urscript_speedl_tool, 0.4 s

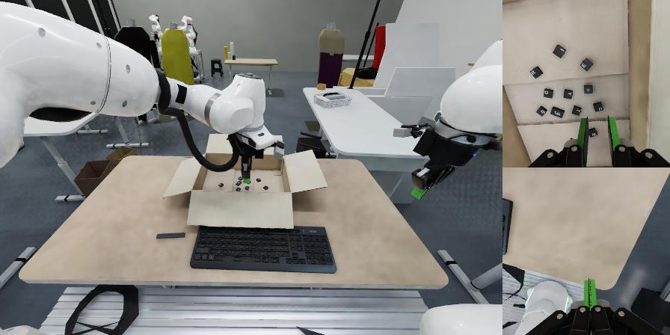R 452 361 366, 0 100 0, 94 0 34, 0. L -9 459 535, 0 100 1, -7 1 -100, 25. Camera 574, 1 61 79, 100 -2 0

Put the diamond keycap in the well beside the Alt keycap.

speedl(in_tool([0.000, 0.000, 0.000, 0.00, 0.00, 0.00]), a=5) # right
rq_move(254) # right
speedl(in_tool([0.008, -0.027, 0.090, -0.01, 0.00, 0.00]), a=5) # left
rq_move(182) # left
